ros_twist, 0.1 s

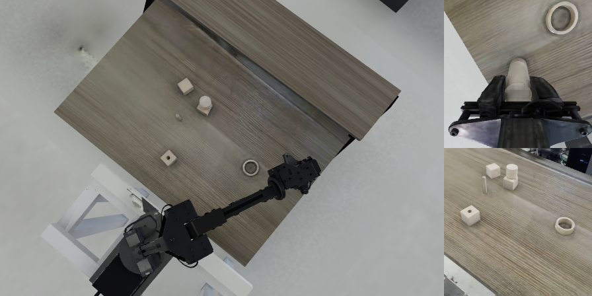R 360 -161 78, -1 0 -100, 41 91 0, 28. Camera 226 -54 1007, 8 7 -99, 64 -77 0

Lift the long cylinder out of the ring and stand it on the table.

twist: {linear: {x: -0.002, y: 0.003, z: -0.009}, angular: {x: 0.00, y: -0.01, z: 0.03}}
gripper: {position: 0.048}
